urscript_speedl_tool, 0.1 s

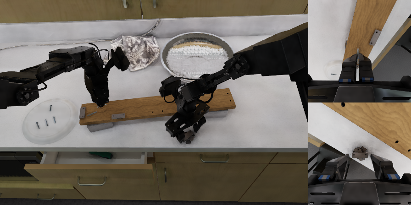R 74 690 395, 1 100 -1, 79 0 61, 62. L -216 618 483, -1 100 -2, 39 -2 -92, 3. Camera 715, -4 79 61, 100 6 0

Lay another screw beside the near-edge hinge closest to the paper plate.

speedl(in_tool([0.000, 0.000, 0.000, 0.00, 0.00, 0.00]), a=5) # right
rq_move(7) # right
speedl(in_tool([0.088, 0.044, 0.006, 0.00, 0.00, 0.00]), a=5) # left
rq_move(255) # left
